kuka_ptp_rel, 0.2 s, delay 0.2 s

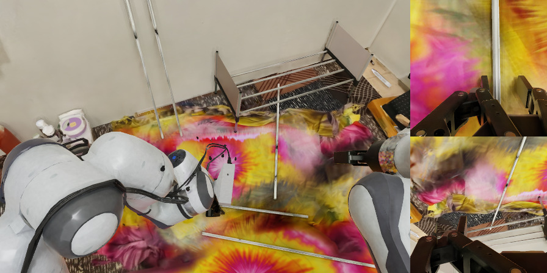R joints -4 -63 -8 -161 -3 127 -8, 349 -365 378, 48 -1 -88, 1 100 0, 88. L joints -15 21 -28 -141 -57 167 -69, 353 -48 13, -6 -41 -91, -99 13 0, 38. Camera -2 -3 1009, 55 2 -84, 1 -100 -1

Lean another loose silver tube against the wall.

L: PTP_REL {A1 0.11, A2 -0.45, A3 -0.22, A4 -0.32, A5 -0.25, A6 -0.01, A7 0.12}
L: GRIP(0.2)
